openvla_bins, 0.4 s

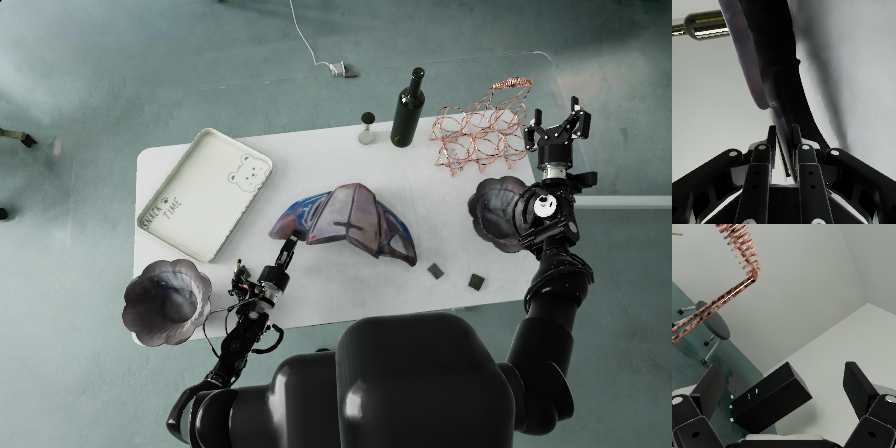R 531 -291 1011, 11 -98 17, 53 -9 -84, 87. L -110 33 1138, 36 -80 48, -21 43 88, 17. Camera 1166, -1 -31 -95

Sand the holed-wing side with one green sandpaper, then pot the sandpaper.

128 128 128 128 128 128 255 127 128 128 127 112 80 54
